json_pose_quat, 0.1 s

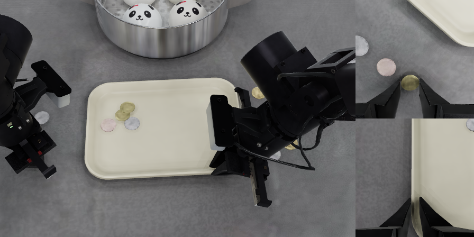R 267 -51 20, 1 52 -85, 100 -2 0, 10. L 307 216 17, 2 -8 -100, -81 -59 3, 23. Camera -33 31 620, 54 -4 -84, -8 -100 0
{"right": {"position": [0.267, -0.051, 0.020], "rotation": [0.190, -0.690, -0.672, -0.192], "gripper": 0.010}, "left": {"position": [0.307, 0.216, 0.017], "rotation": [0.032, 0.891, -0.451, 0.027], "gripper": 0.023}}

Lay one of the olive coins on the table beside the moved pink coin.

{"right": {"position": [0.267, -0.051, 0.021], "gripper": 0.003}, "left": {"position": [0.308, 0.215, 0.014], "rotation": [0.036, 0.889, -0.456, 0.028], "gripper": 0.038}}
